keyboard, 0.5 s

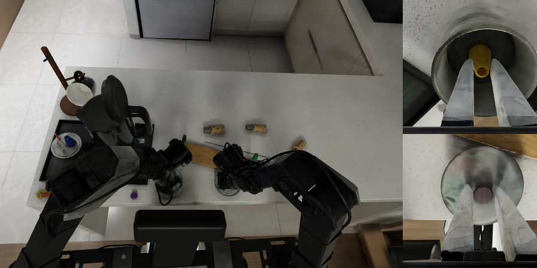R 167 820 280, -2 95 31, 100 1 5, 22. L -35 820 270, 14 98 14, 67 1 -74, 17. Camera 871, 8 87 48, 100 -9 0

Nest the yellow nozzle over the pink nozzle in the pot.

R> x12 L> f7 x14
